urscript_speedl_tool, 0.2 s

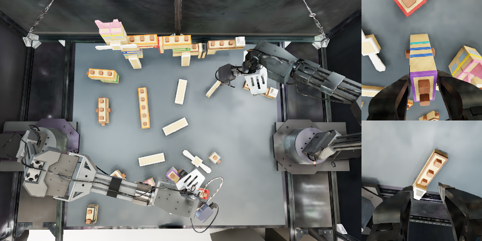R 277 750 219, 26 96 -11, -9 13 99, 34. L -2 771 -114, -13 98 12, -70 0 -71, 31. Camera 850, 2 99 11, 100 -2 0

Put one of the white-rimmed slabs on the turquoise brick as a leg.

speedl(in_tool([0.052, 0.020, 0.000, -0.01, 0.19, -0.36]), a=5) # right
rq_move(95) # right
speedl(in_tool([0.000, 0.000, 0.000, 0.00, 0.00, 0.00]), a=5) # left
rq_move(255) # left
